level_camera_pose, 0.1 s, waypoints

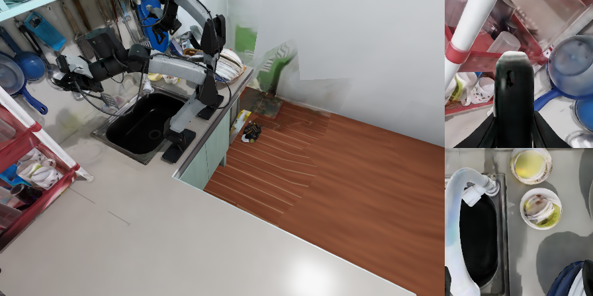R -282 509 1064, -39 90 21, 47 0 88, 98. L -490 415 560, -93 23 -30, -38 -58 72, 25. Camera 962, 0 80 60, 100 0 0
R430627516461590521547500588098 L378604390407523470462442572025

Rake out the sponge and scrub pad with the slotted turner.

L381613382412534466452436561000
